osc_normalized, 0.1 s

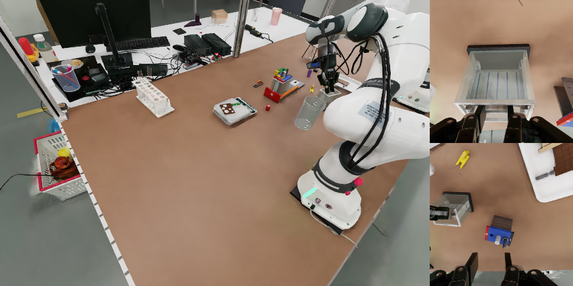R 285 -209 271, -38 28 -88, -30 -94 -17, 39. L 284 -6 102, -60 20 -77, -28 -96 -3, 32. Camera 4 1103 672, 47 -47 -75, -64 -76 8

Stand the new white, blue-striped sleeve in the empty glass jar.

[0.000, 0.000, 0.000, 0.000, 0.000, 0.000, 0.11, 0.000, 0.000, 0.003, 0.000, 0.000, 0.000, 1.00]
